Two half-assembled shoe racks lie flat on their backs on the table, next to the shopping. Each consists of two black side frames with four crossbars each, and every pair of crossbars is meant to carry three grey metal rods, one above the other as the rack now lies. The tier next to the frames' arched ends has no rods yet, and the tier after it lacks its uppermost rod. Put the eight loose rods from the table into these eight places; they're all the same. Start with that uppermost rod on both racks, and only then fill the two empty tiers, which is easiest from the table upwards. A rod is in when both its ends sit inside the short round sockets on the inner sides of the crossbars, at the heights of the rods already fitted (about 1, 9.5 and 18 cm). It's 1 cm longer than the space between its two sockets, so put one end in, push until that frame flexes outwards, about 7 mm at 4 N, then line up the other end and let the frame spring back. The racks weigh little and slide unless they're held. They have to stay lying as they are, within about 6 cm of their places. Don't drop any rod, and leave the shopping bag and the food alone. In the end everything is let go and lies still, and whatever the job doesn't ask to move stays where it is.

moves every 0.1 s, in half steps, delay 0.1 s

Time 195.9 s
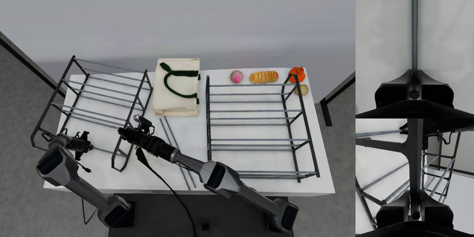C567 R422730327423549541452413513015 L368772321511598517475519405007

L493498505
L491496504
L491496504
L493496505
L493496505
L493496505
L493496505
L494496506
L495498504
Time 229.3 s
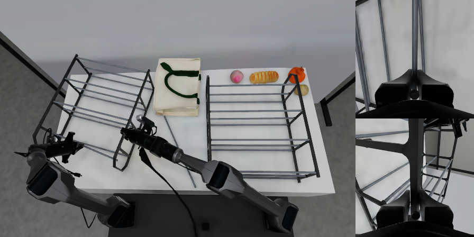C567 R424730327422547541454412512015 L368749318525588540471547417007

R503508499 L501506528511486504493
R503508499 L498504520509492505493
R503508499 L497502514506496506493
R503508499 L495500509504498505493
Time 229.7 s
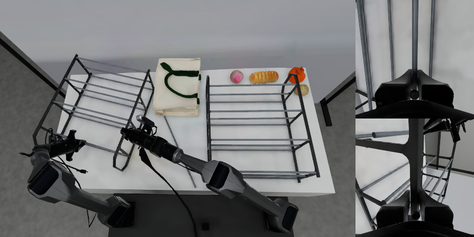C567 R424730327422547541454412512015 L369750321522586546477551417007

R503508499 L496500507504500505493
R503508499 L494500506
R503508499 L495500504
R503508499 L495500504
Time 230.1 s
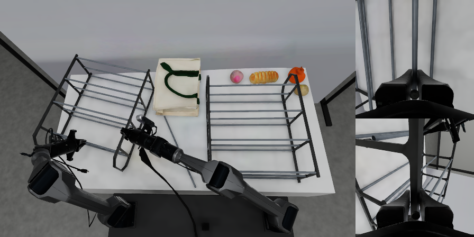C567 R424730327422547541454412512015 L369750322522585547478551417007

R503508499 L495498504
R503508499 L495498504
R503508499 L496498503
R503508499 L496498503
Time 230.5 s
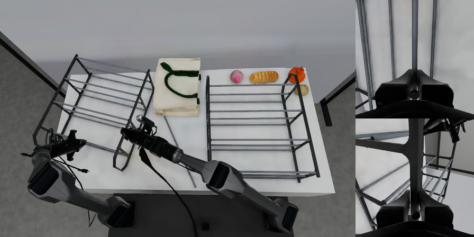C567 R424730327422547541454412512015 L369750322522585548478552417007

R503508499 L496498503
R503508499 L496498503
R503508499 L496498503
R503508499 L496498503
R503508499 L496498503
R503508499 L497500505501498503493
R503508499 L497502505
R504508500 L498502508500496504493
R504508500 L497502505
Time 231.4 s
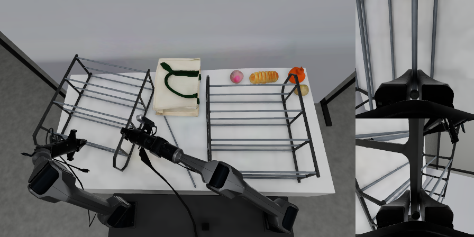C567 R424730327422547541454412512015 L369751322520585548477552417008

R504510500 L498502504
R503508499 L507500499
R503506499 L516500495
R503506499 L516500495
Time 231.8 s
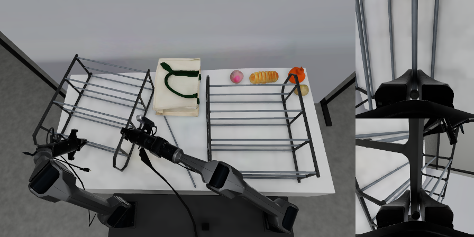C567 R424729327422546541454412512015 L369751323518586548477551417008

R503506499 L516500495
R503506499 L515500497
R503506499 L515500497
R503506499 L515500497
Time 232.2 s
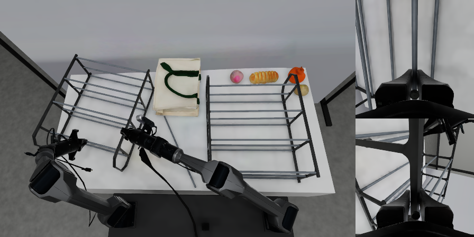C567 R424729327422546541454412512015 L369752323516586548477551417007

R503506499 L514502496
R503506499 L514502496
R503506499 L514500496
R503506499 L514500496
R503506499 L514500496
R503506499 L514500496
R503506499 L514500496
R503506499 L513502498
R503506499 L513502498
R503506499 L513502498
R503506499 L510502499
R503506499 L510500499
R503506499 L508500498
R503506499 L507500499
R502506501 L507500499
R503506499 L504500500
